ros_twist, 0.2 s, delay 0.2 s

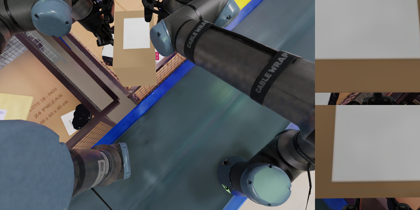R 497 35 585, -4 34 -94, 100 9 -1, 40. L 485 209 589, 2 -28 -96, -100 -9 0, 0. Camera 75 -1 1147, 27 4 -96, 5 -100 -2

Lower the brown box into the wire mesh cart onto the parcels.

right_twist: {linear: {x: 0.036, y: 0.020, z: 0.001}, angular: {x: 0.01, y: -0.01, z: -0.08}}
right_gripper: {position: 0.039}
left_twist: {linear: {x: 0.053, y: 0.024, z: 0.000}, angular: {x: 0.02, y: 0.00, z: -0.10}}
left_gripper: {position: 0.000}
